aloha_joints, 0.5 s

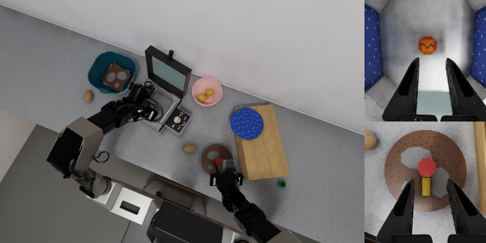R joints 48 96 -36 -13 -23 16, 269 -116 113, 59 25 -77, 40 -92 0, 39. L joints -10 103 -67 19 -4 0, 391 266 130, 47 -10 -88, -21 -98 0, 32. Camera 204 38 907, 22 9 -97, 38 -92 0
[-0.179, 1.794, -1.167, 0.338, -0.064, 0.003, 0.32, 0.846, 1.677, -0.634, -0.224, -0.402, 0.281, 0.39]

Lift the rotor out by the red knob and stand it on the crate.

[-0.166, 1.804, -1.159, 0.325, -0.066, 0.005, 0.32, 0.860, 1.676, -0.618, -0.238, -0.415, 0.287, 0.40]
